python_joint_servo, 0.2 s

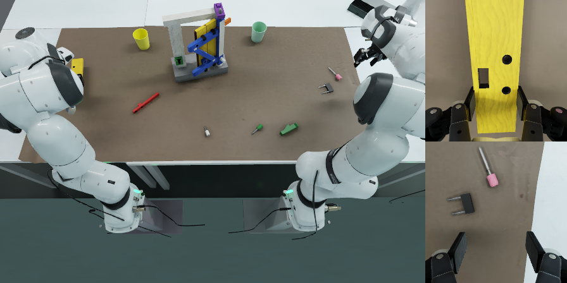R joints -22 -2 -7 -119 3 121 -33, 505 -655 184, 10 1 -100, 8 -100 0, 69. L joints -21 7 44 -129 -9 134 24, 472 652 51, 0 -1 -100, 16 -99 1, 52. Camera -226 3 1034, 40 0 -92, -1 -100 0
right.servo_j([-0.378, -0.032, -0.120, -2.070, 0.059, 2.119, -0.580])
right.gripper.move(0.069)
left.servo_j([-0.362, 0.129, 0.769, -2.245, -0.154, 2.339, 0.425])
left.gripper.move(0.052)

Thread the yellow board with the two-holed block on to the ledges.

left.servo_j([-0.379, -0.025, 0.768, -2.258, -0.036, 2.252, 0.327])
left.gripper.move(0.012)
